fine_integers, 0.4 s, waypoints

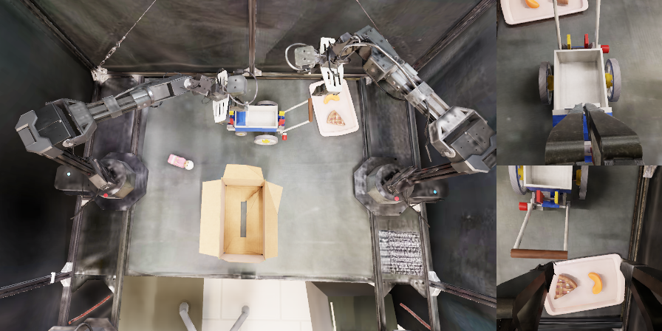R 274 -183 236, 2 27 -96, 100 8 4, 64. L 217 20 173, -1 -70 -71, -100 1 1, 0. Camera -144 -1 987, 21 1 -98, 2 -100 -1
27429,-18280,23597,-19909,-21777,-3228,6357,21661,1993,17316,17601,-17672,7142,0

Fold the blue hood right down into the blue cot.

23620,-13660,20525,-19894,-20494,-3671,6480,21671,1993,17280,17619,-17688,7125,0
